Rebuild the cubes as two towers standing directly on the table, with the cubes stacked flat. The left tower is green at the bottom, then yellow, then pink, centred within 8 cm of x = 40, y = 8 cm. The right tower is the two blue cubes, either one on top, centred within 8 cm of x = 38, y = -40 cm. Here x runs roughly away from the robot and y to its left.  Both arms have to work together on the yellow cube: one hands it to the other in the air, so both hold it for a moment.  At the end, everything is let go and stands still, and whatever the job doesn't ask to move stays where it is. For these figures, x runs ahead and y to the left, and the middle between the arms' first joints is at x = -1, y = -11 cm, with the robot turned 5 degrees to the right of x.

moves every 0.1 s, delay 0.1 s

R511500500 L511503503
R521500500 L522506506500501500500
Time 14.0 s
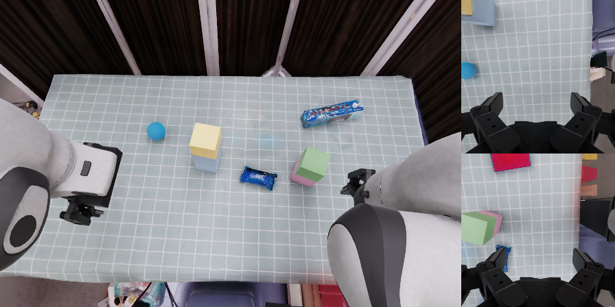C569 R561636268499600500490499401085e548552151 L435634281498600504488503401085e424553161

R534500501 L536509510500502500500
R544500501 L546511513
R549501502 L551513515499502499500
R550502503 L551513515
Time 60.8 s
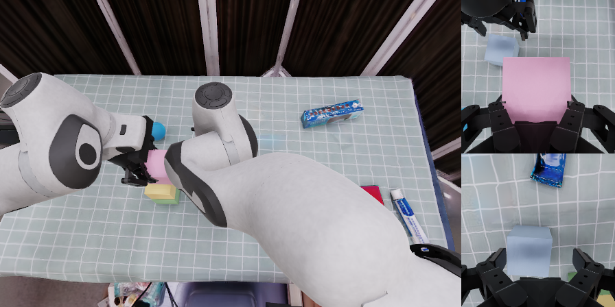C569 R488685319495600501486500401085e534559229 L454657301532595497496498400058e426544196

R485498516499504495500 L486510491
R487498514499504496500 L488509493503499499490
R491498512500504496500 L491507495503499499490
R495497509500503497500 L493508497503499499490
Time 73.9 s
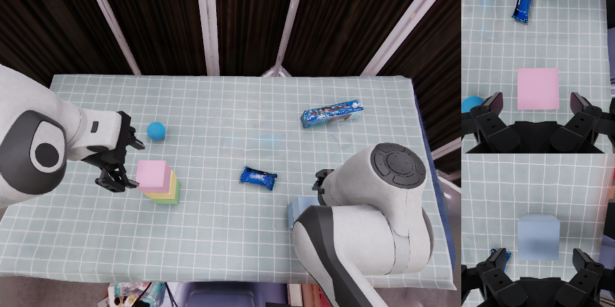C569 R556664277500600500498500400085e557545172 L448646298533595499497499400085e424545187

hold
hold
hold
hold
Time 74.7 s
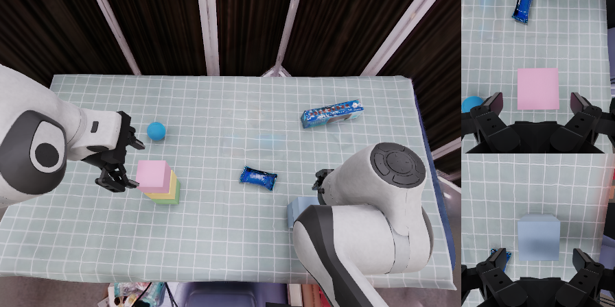C569 R556664277500600500498500400085e557545172 L448646298533595499497499400085e424545187

hold
hold
hold
hold
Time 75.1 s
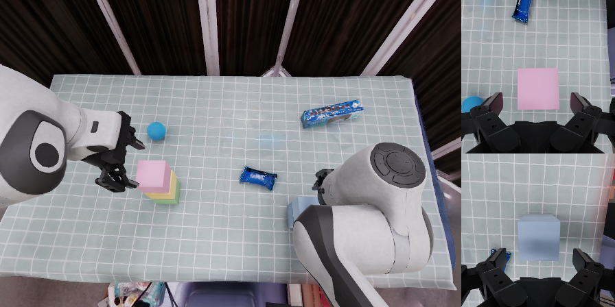C569 R556664277500600500498500400085e557545172 L448646298533595499497499400085e424545187

done
